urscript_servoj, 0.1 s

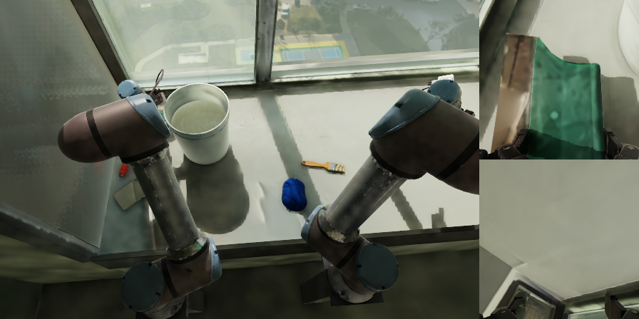R joints 43 -74 118 -176 -102 -8, 496 -733 281, 29 -63 -72, 74 63 -25, 87. L joints -70 -133 -95 -28 80 -92, 731 373 60, 28 -8 -96, -90 -36 -23, 82. Camera -93 43 1121, 48 -2 -88, -7 -100 -2
servoj([0.7419, -1.2850, 2.0557, -3.0736, -1.7750, -0.1312]) # right
rq_move(3) # right
servoj([-1.2287, -2.3242, -1.6575, -0.4902, 1.3899, -1.6007]) # left
rq_move(15) # left

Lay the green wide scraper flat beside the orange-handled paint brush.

rq_move(0) # right
servoj([-1.2737, -2.2427, -1.4423, -0.7753, 1.3268, -1.4478]) # left
rq_move(46) # left
